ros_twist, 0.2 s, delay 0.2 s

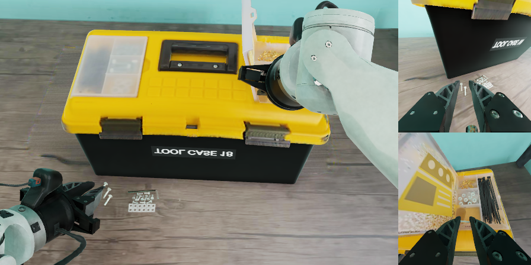R 633 -178 219, 61 10 -78, -7 -98 -18, 21. L 559 123 59, 73 -48 -49, -49 -86 10, 19. Camera 89 -51 784, 64 -1 -77, -2 -100 0

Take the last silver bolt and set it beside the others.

right_twist: {linear: {x: -0.101, y: 0.036, z: 0.028}, angular: {x: 0.56, y: 0.44, z: -0.21}}
right_gripper: {position: 0.010}
left_twist: {linear: {x: -0.080, y: -0.023, z: 0.077}, angular: {x: -0.46, y: 0.12, z: 0.01}}
left_gripper: {position: 0.020}
